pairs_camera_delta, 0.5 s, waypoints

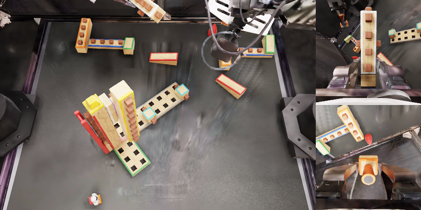R 188 -223 652, 4 -14 99, -92 -39 -2, 31. L -54 -275 645, 75 45 49, -61 76 23, 31. Camera 729, 0 -41 -91

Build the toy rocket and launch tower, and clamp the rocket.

R: position x=-78 y=+0 z=-52 rotation rx=+21.0 ry=+1.1 rz=-40.0 grip=-31 | L: position x=+0 y=+0 z=+0 rotation rx=+0.0 ry=+0.0 rz=+0.1 grip=-31
